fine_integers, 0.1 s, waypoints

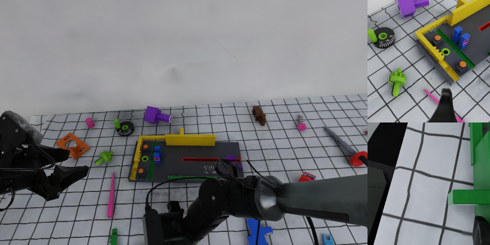R 161 99 37, -13 50 -86, 97 23 -1, 8. L 275 271 207, 59 -50 -64, -64 -77 1, 59. Camera 24 39 577, 69 2 -72, -1 -100 -4
16139,9880,3712,-16652,-20922,-4510,782,27533,27055,20654,24455,-8771,11496,5892

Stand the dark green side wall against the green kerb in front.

16219,10072,3978,-16521,-20911,-4628,0,27460,27041,20612,24535,-8730,11482,5986
